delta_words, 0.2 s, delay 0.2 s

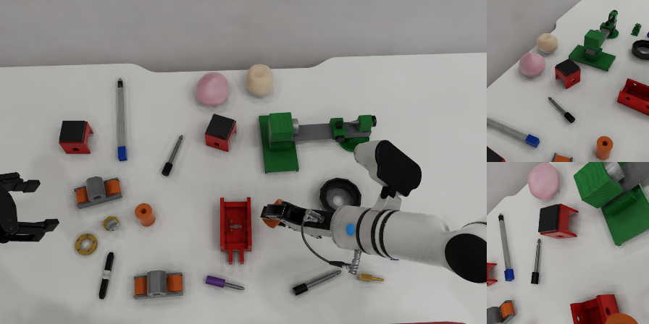R 52 714 261, -61 71 36, 72 68 -12, 28. L -274 608 238, 57 75 35, 53 -1 -85, 60. Camera 796, 0 90 45, 100 0 0

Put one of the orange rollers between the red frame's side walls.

R left 19 up 2 away 8 tipnear 13 cw 11 tipleft 6 close 28 L right 0
